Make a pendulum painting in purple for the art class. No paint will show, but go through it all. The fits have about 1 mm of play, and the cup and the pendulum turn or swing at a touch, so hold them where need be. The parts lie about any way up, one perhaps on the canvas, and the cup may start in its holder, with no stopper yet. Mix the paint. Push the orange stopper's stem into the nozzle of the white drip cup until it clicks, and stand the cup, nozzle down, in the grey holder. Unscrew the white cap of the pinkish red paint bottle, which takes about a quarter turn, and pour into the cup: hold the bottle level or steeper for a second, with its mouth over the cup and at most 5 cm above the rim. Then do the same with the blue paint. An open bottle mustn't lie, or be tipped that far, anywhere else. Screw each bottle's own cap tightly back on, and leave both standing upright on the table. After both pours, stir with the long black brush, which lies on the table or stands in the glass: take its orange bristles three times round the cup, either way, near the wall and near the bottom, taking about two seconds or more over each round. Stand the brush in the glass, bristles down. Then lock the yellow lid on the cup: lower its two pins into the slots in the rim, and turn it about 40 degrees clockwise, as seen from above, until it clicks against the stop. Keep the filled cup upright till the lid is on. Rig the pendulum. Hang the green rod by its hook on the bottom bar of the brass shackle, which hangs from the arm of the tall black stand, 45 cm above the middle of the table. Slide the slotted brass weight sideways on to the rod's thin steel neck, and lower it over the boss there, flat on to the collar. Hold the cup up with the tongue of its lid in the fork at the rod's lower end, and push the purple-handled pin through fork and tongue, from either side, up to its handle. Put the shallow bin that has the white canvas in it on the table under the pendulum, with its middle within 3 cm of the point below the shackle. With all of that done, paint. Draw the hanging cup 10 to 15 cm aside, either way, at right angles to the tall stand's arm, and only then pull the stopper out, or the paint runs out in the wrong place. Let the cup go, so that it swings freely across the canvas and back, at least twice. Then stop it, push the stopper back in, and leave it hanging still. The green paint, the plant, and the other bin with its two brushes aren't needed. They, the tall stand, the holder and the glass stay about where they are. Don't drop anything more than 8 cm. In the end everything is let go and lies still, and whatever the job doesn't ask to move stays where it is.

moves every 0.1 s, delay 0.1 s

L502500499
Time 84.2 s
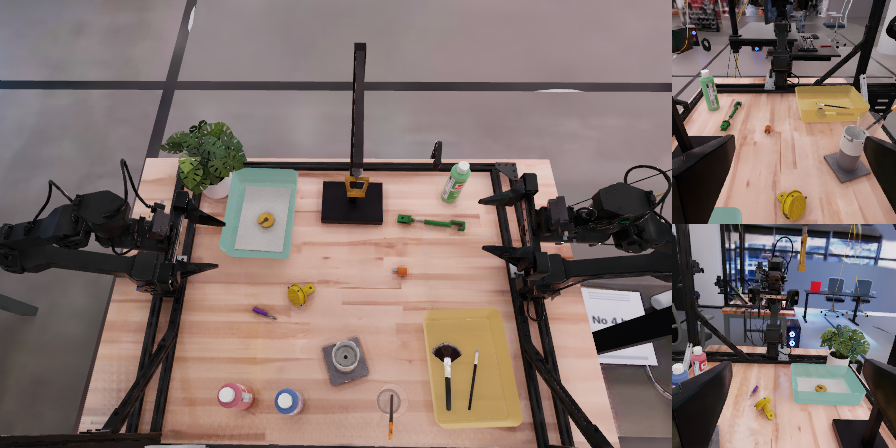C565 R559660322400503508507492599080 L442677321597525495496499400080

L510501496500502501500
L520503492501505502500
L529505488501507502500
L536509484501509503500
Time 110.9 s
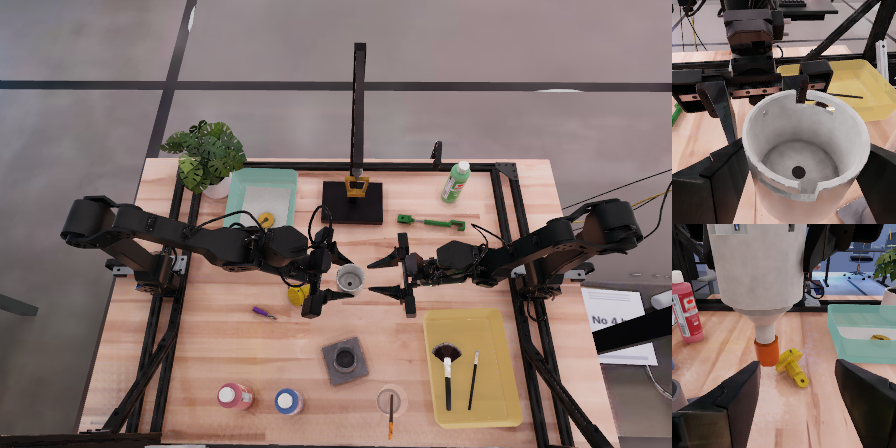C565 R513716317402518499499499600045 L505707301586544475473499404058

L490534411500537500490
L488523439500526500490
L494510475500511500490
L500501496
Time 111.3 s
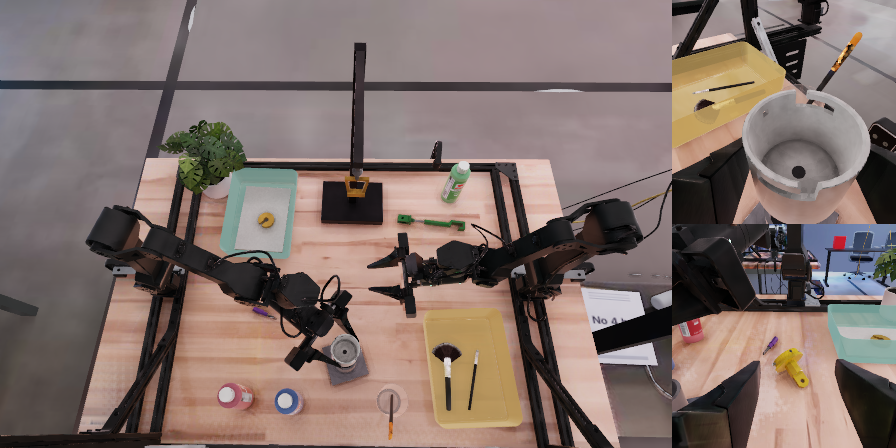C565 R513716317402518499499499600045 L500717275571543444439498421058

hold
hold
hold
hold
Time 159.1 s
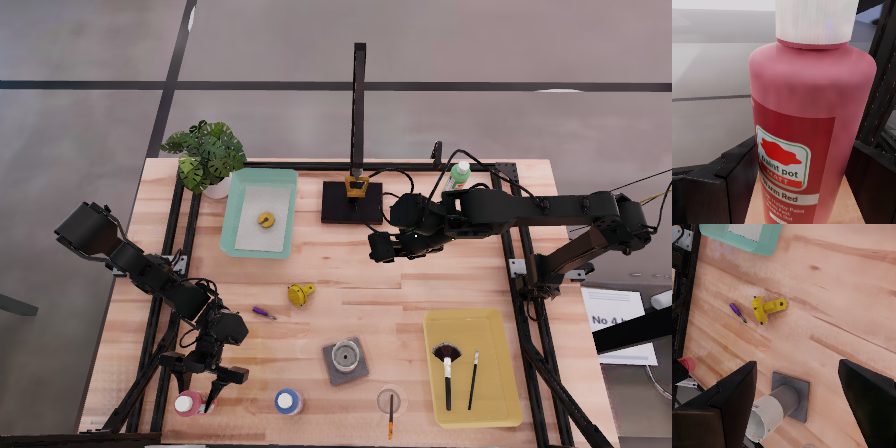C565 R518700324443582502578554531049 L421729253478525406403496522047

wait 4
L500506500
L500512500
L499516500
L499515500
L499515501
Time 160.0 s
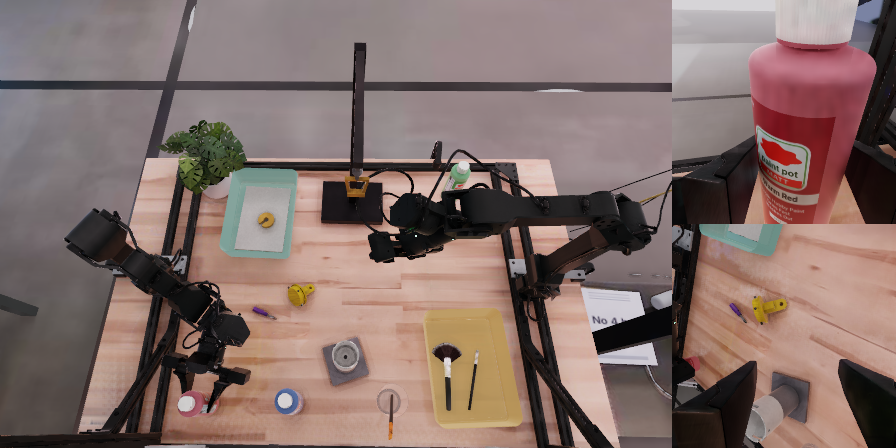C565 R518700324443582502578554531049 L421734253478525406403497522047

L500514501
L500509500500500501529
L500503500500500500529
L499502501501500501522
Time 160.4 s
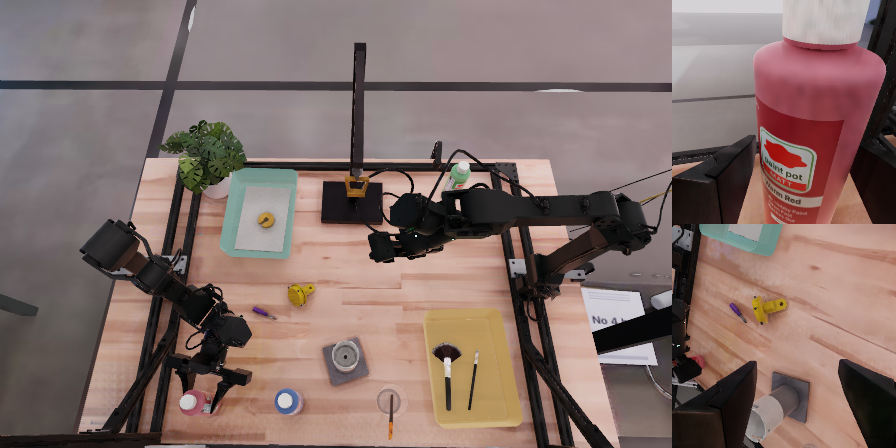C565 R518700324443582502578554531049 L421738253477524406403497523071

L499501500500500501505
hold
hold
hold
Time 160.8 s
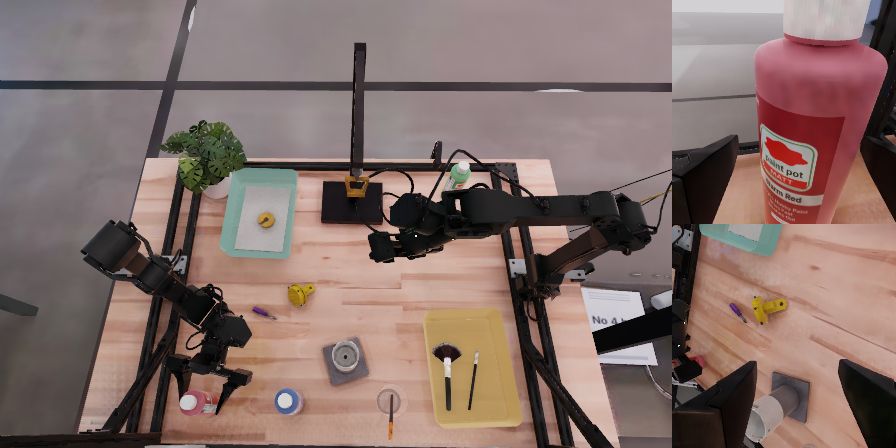C565 R518700324443582502578554531049 L420738253477524406403496523076

L501499506
L502498511
L503497512
L502497511
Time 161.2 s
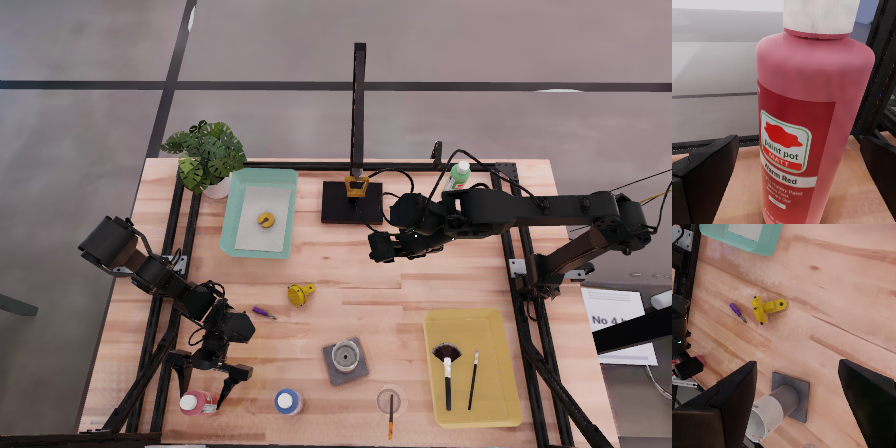C565 R518700324443582502578554531049 L421737256477525406403495522076

L502496509
L502497508
L502498506
L502498506
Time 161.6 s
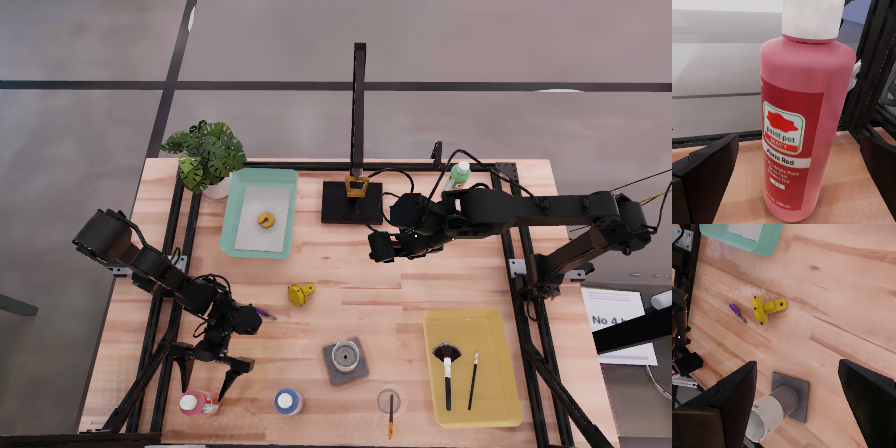C565 R518700324443582502578554531049 L422736259477524406403496522076

L502497506
L502497506
L501498505
L501498504
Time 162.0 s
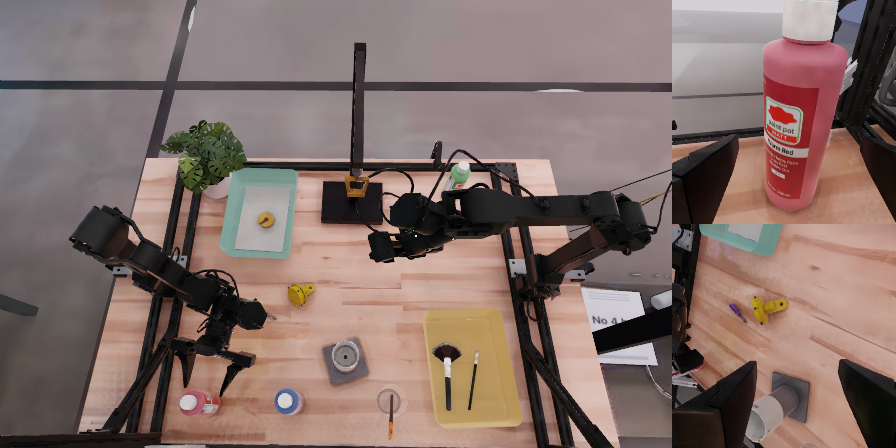C565 R518700324443582502578554531049 L422736262477524406403495522076

L502498503
L502498503
L502499504
L501499504
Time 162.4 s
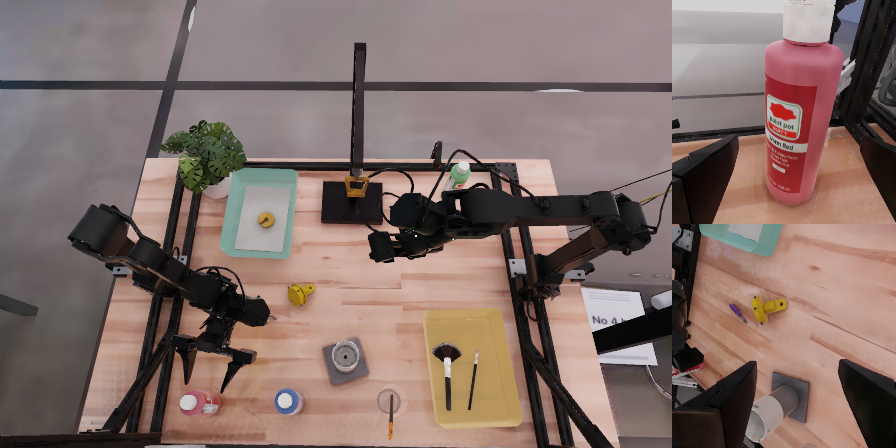C565 R518700324443582502578554531049 L423735263477524406403495522076

L501498504
L501498504
L502498503
L501498503
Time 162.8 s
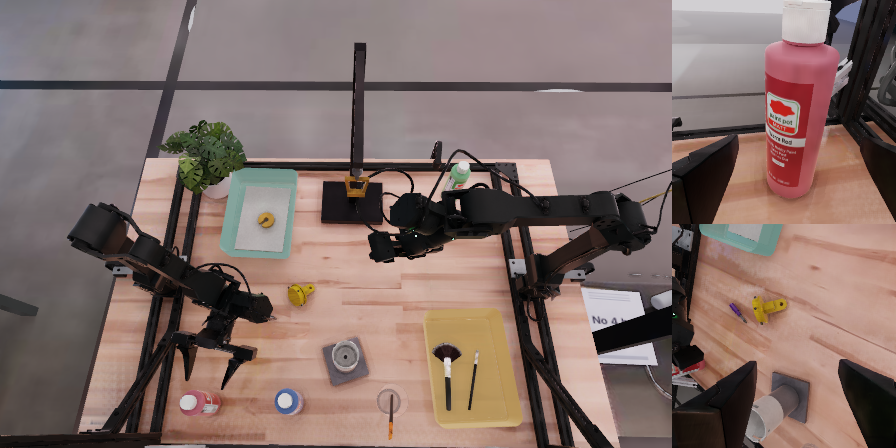C565 R518700324443582502578554531049 L423735265477524406403496522076

L501498504
L501499504
L502499502
hold
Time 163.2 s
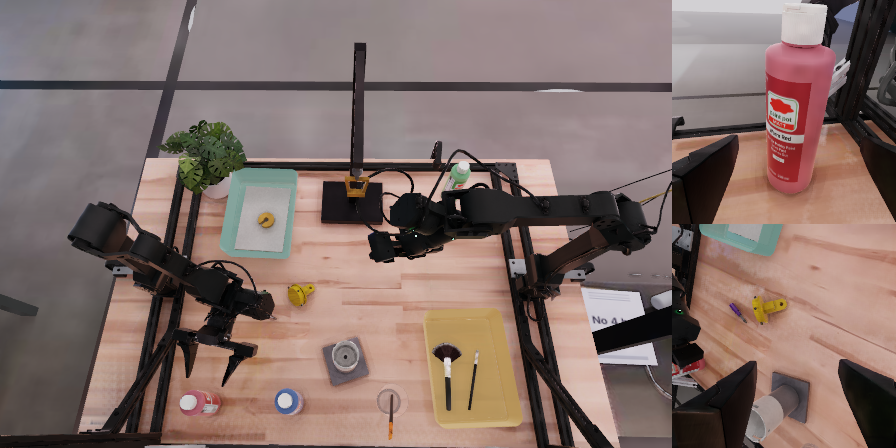C565 R518700324443582502578554531049 L423734266477524406403496522076

hold
hold
hold
hold
hold
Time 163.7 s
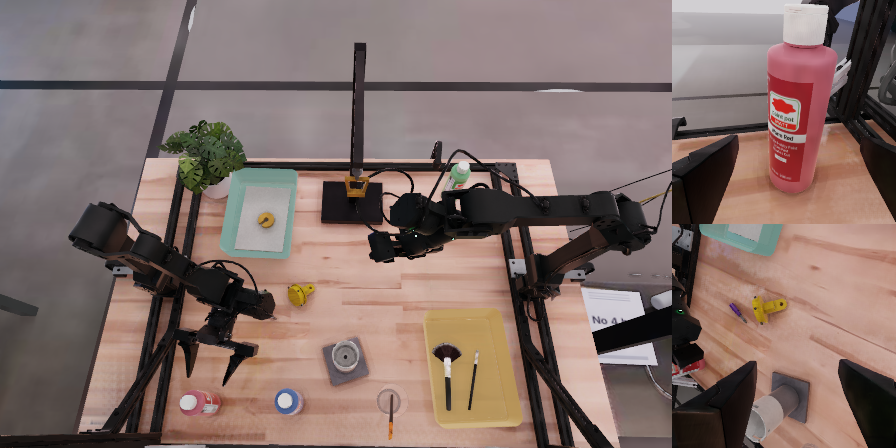C565 R518700324443582502578554531049 L424734266477524406403496522076

L502500500
L505502500501498499500
L511505499502496499500
L517508499503494500500
L522508499504493500500
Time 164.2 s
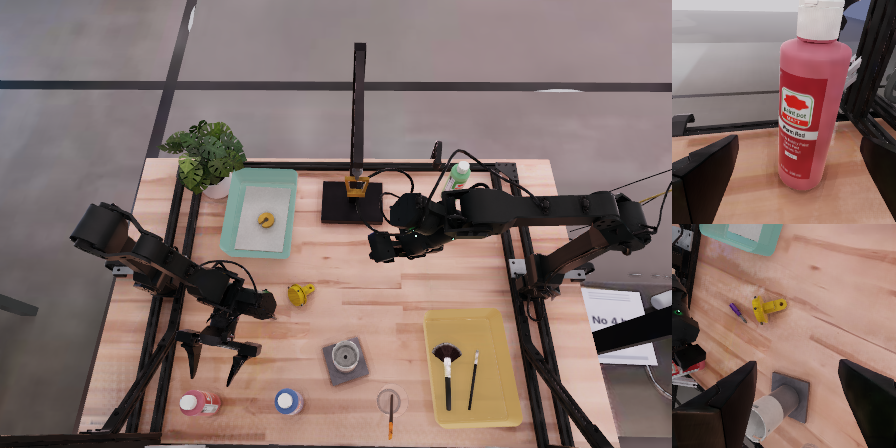C565 R518700324443582502578554531049 L427736266482526405402497518076

L526508499504491499500
L530507499503489499500
L533506499502487499500
L535504500501486499500
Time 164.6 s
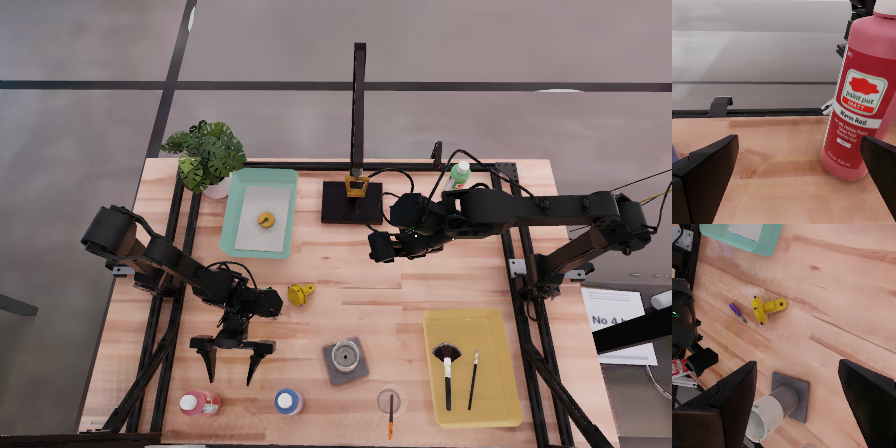C565 R518700324443582502578554531049 L439739265496530405400498504076

L534501501500486499500
L534498502498486499500
L533495502497485500500
L530493502496486500500
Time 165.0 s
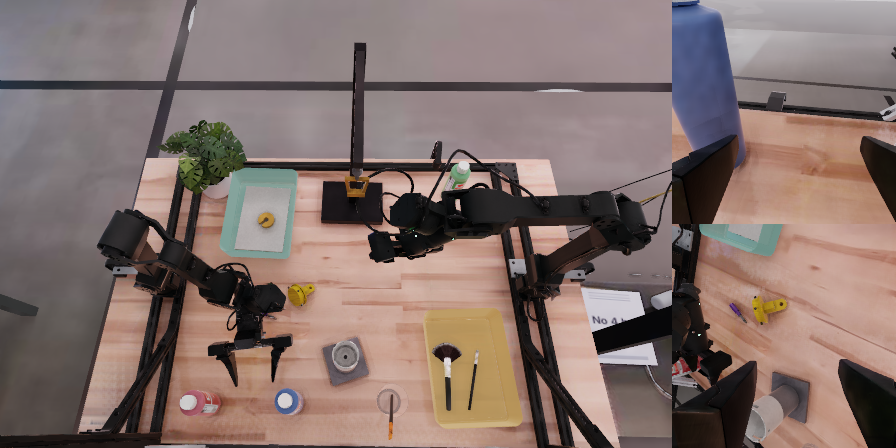C565 R518700324443582502578554531049 L453738265515529405401499484076

L527492503495487499500
L523492504495489499500
L517493504495491500500
L513495503496494500500
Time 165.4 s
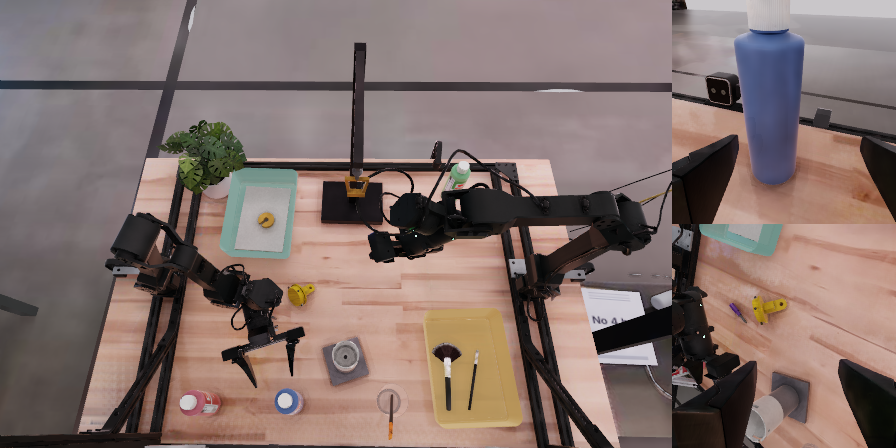C565 R518700324443582502578554531049 L462736266530523407405497469076

L507497502498496500500
L503499501
hold
hold
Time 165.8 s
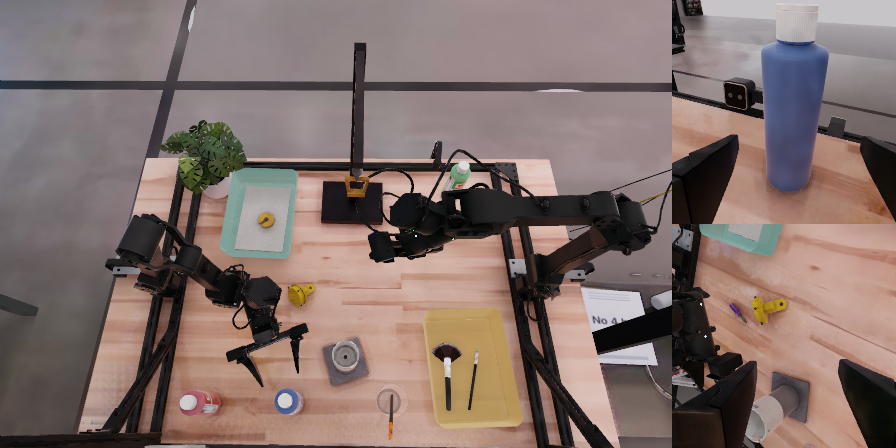C565 R518700324443582502578554531049 L464735266533521408406497466076

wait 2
L502501495
L505501490
L507500488
L505500492
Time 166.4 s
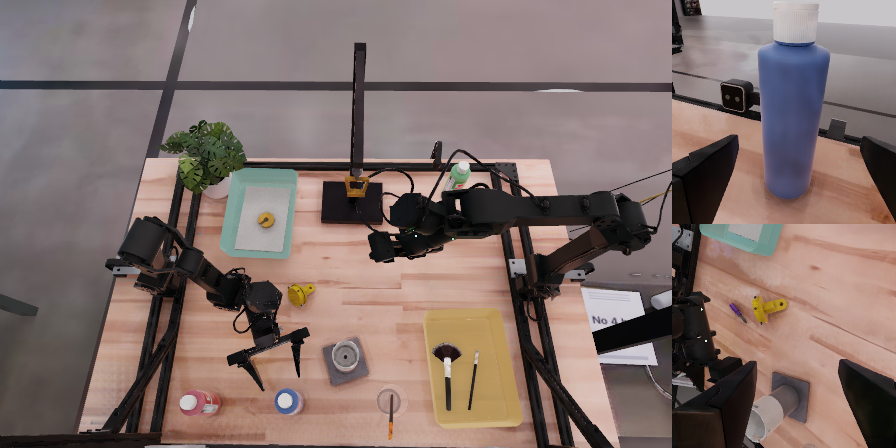C565 R518700324443582502578554531049 L465735263533521408406498466076

L504501494501500499500
L504501493
L504501495
L502501495
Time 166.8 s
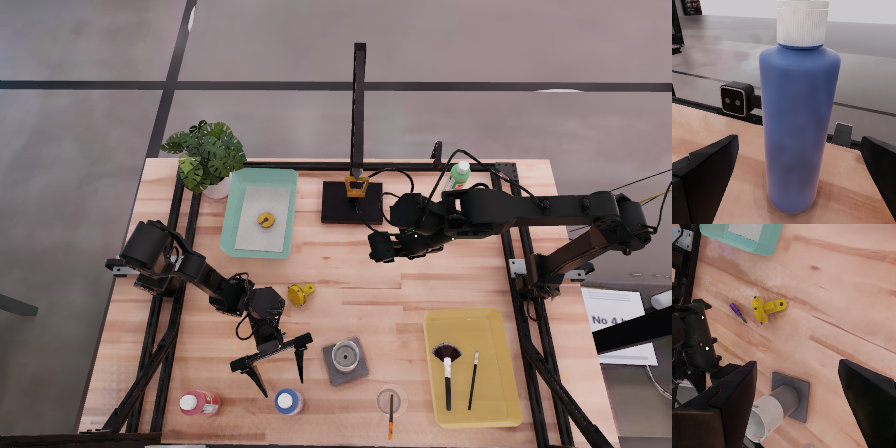C565 R518700324443582502578554531049 L466735260533522408406498466076

L503501494
L503501495
L503501495
L503501495
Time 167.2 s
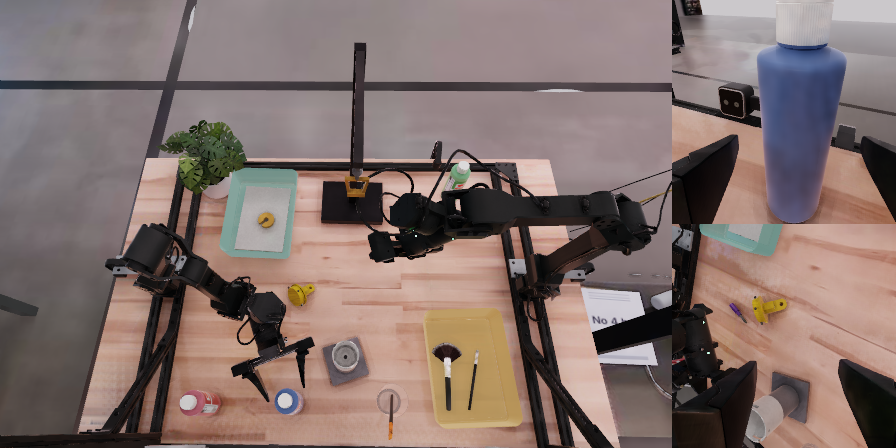C565 R518700324443582502578554531049 L467736259533522408406499466076

L503501494
L502501497
L502500497
L502500497
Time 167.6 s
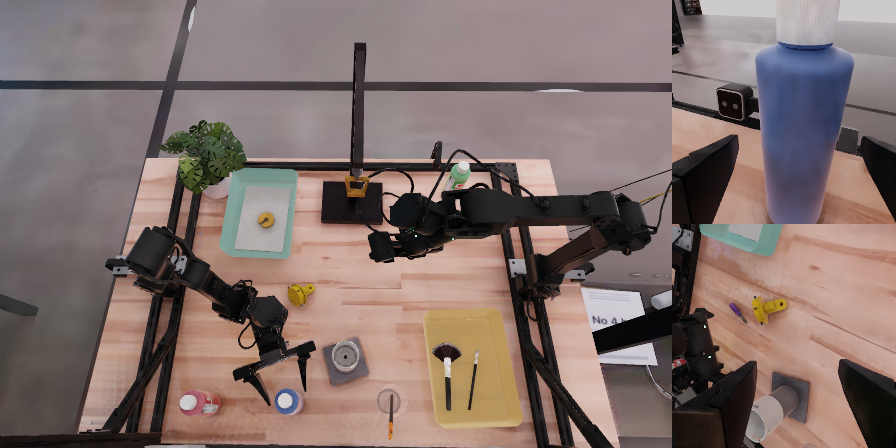C565 R518700324443582502578554531049 L468736257533522408406499466076

L502501496
L501501496
L502501496
L503501496
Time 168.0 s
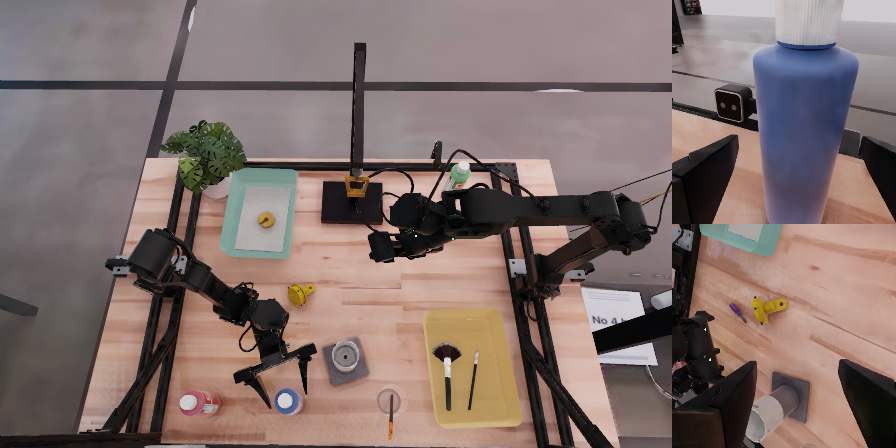C565 R518700324443582502578554531049 L469737255533522408406499466076

L502501496
L502501496
L502501496
L502501496
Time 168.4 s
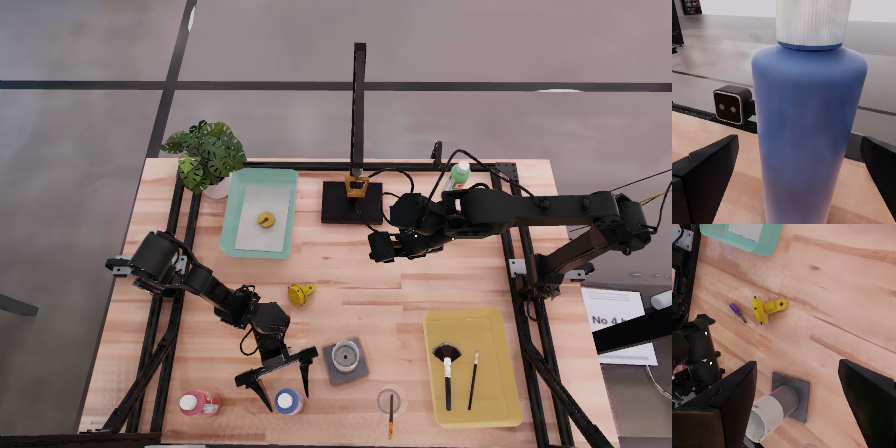C565 R518700324443582502578554531049 L469737253533522408406499466076

L502501497
L502501497
hold
hold
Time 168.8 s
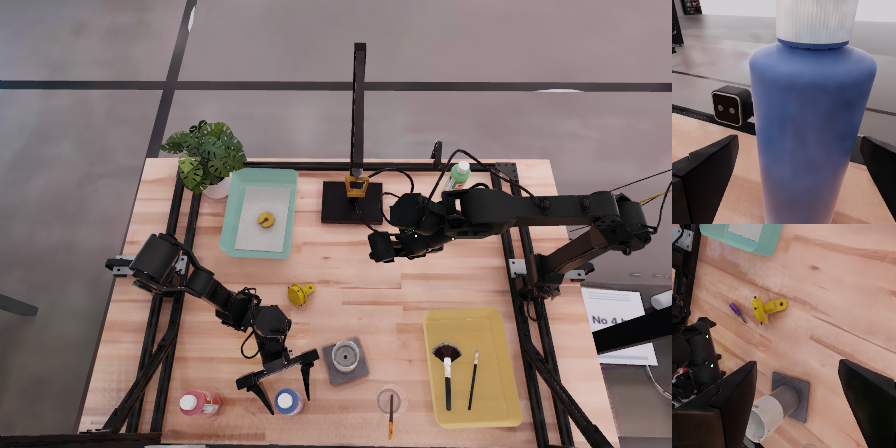C565 R518700324443582502578554531049 L470737252533522408406499466076

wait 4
L500499501
L499498502
L499499501500500500460
L499500501500500500460
L500499500500500500472
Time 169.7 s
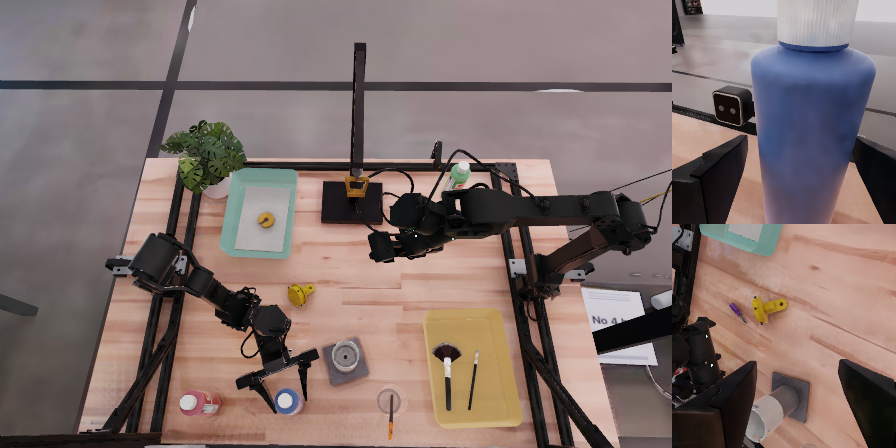C565 R518700324443582502578554531049 L470737253533522408406499466048

L500500500500500500488
L499500500500501500488
L500499500500500500488
L500494500
L500488500
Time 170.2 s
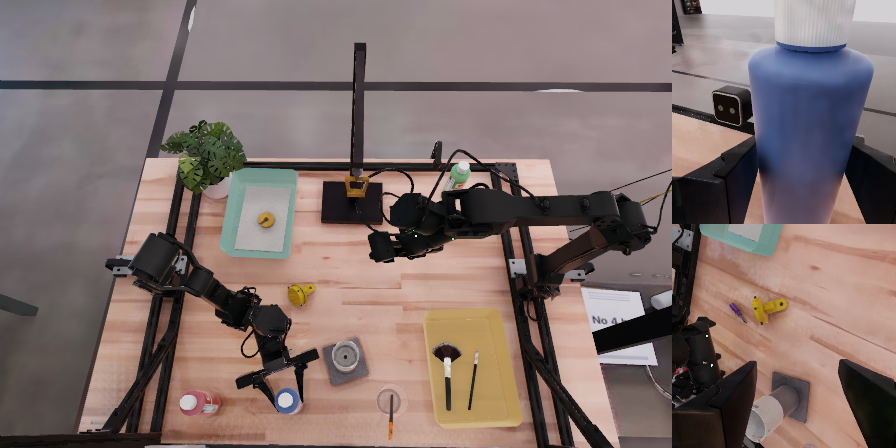C565 R518700324443582502578554531049 L470736253533523409406498465048

L500484500
L500483500
L500483500
L500483499
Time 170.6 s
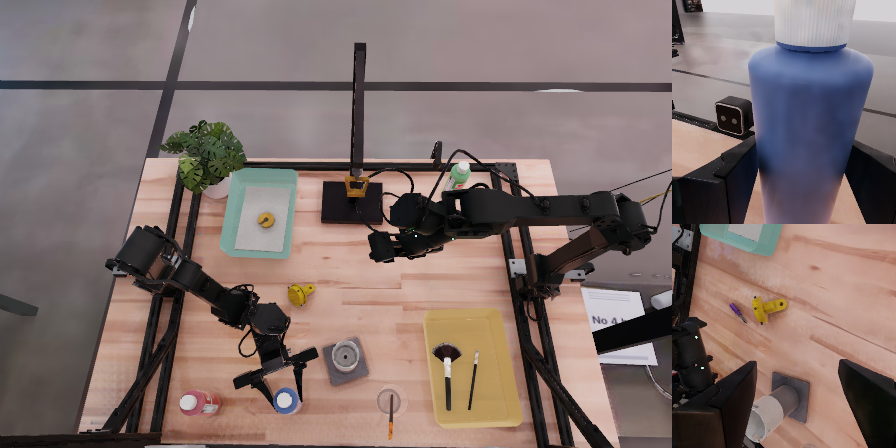C565 R518700324443582502578554531049 L470731253533523409406498465048

L500486500
L500492500
L500497500
L499498500
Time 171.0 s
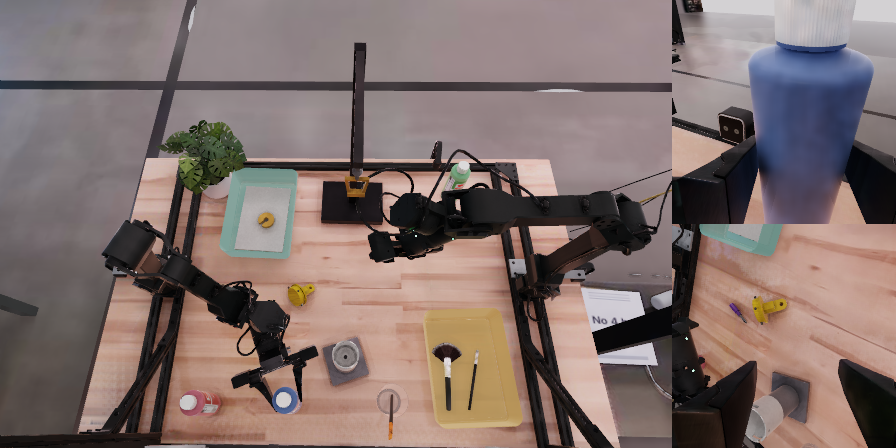C565 R518700324443582502578554531049 L470728253533523409406498465048

hold
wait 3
L502499501500499500490
L508497506501495502490
L516496514503490505490
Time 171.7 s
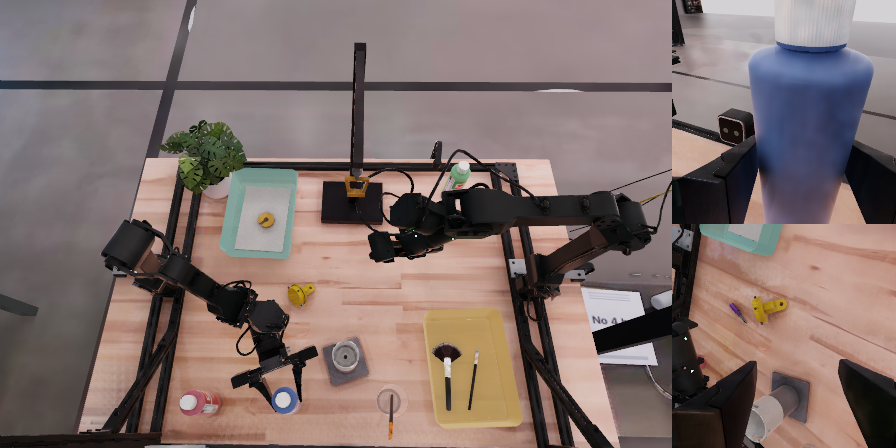C565 R518700324443582502578554531049 L470727253534523409407498464048

L522493522504485508490
L524492529505481510490
L522490534506480510490
L519491539506479510490
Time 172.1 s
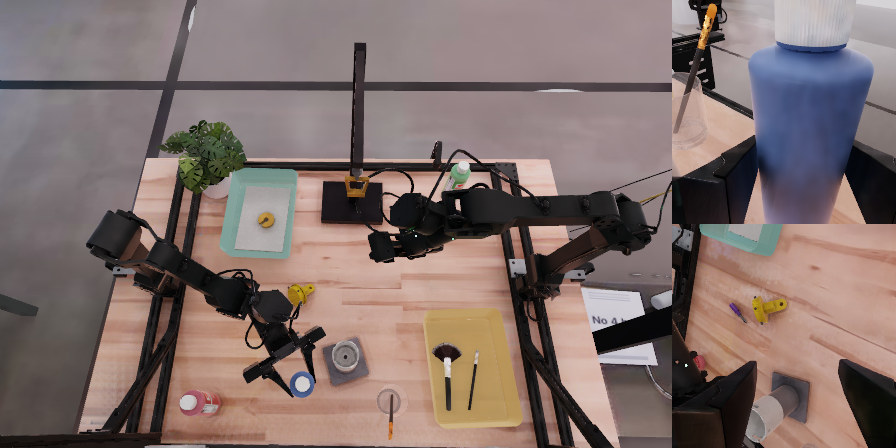C565 R518700324443582502578554531049 L479724264552535422419491442048

L515491540506479510490
L510493539506480510490
L505493535505483508490
L502493528504487506490
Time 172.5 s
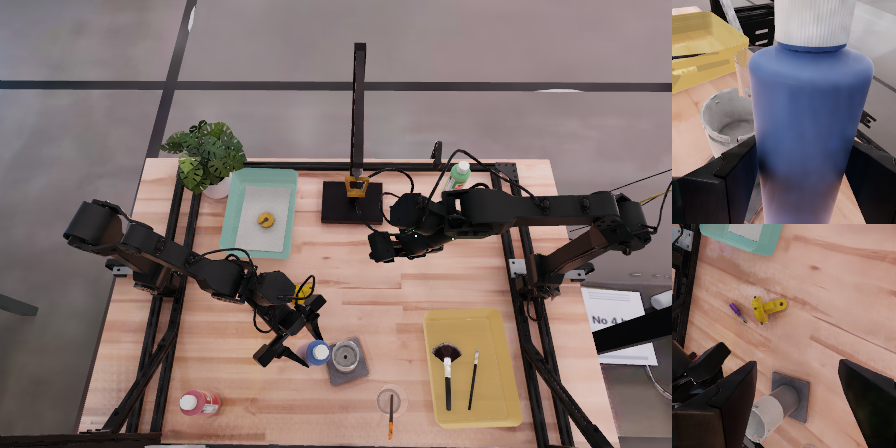C565 R518700324443582502578554531049 L484721279565549442439488422048

L500496517502492503490
L500498506501497501490
hold
hold
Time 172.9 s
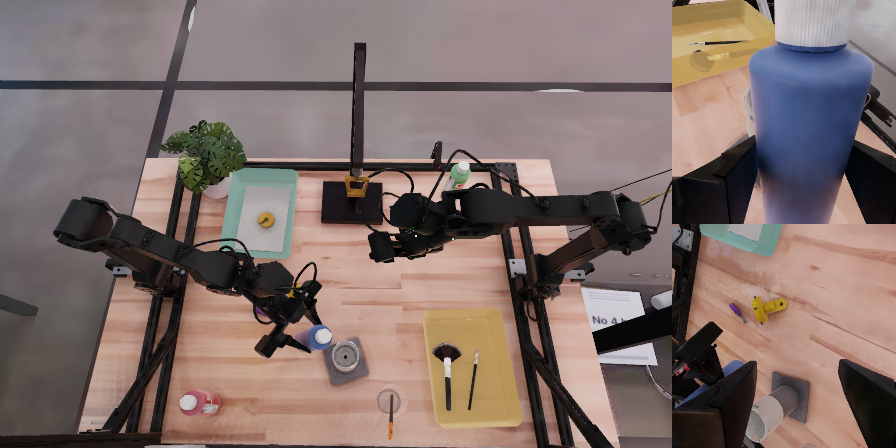C565 R518700324443582502578554531049 L484720283567552447444488418048

hold
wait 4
L507501509501496502490
L522504529504486506490
L537510557508475512490
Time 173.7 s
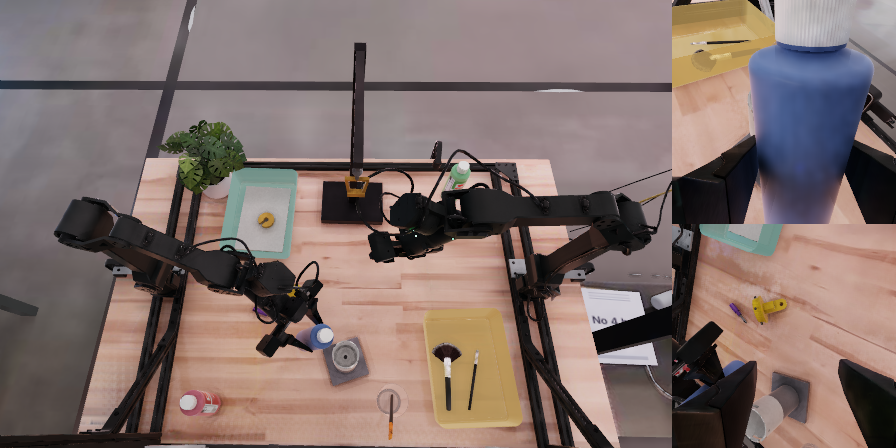C565 R518700324443582502578554531049 L488720287569555453450488414048

L541512578511468515490
L533512586512467516490
L520510577511471515490
L510506551507481510490
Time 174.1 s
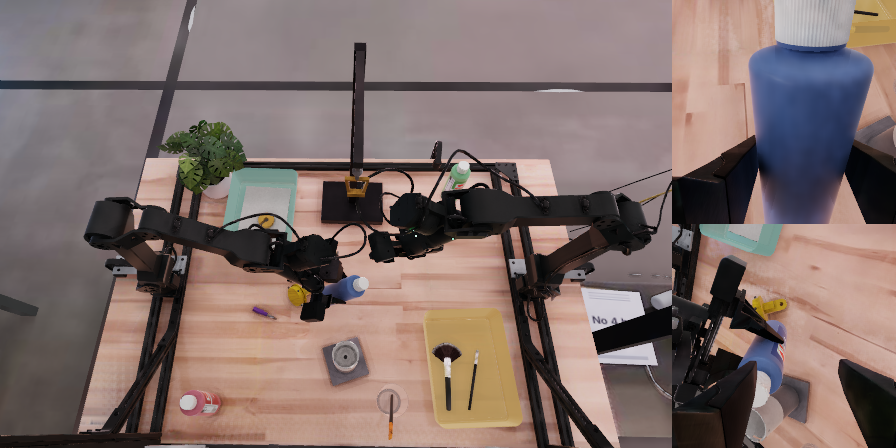C565 R518700324443582502578554531049 L502725318567574495494499400048

L503503520503493504490
L500502503
hold
hold
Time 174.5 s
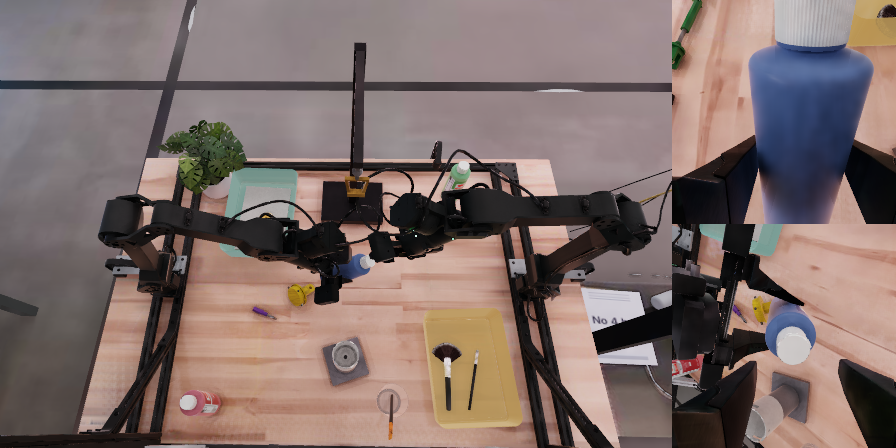C565 R518700324443582502578554531049 L503725323564576501500501400048

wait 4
R500499500505494500500
R501497500510488500500
R502497500513484500500
R502498500513484499500
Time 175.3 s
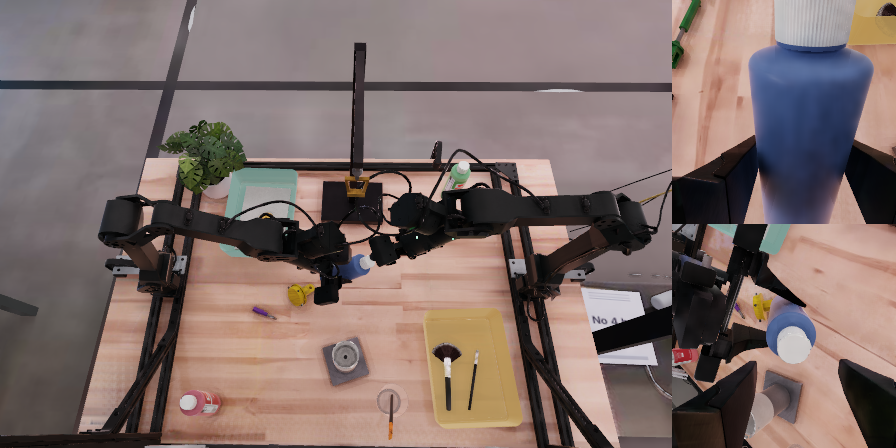C565 R519699324443582502573550546049 L503726323564577501500501400048

R501498500507491500500
R500499500502497500500
hold
hold
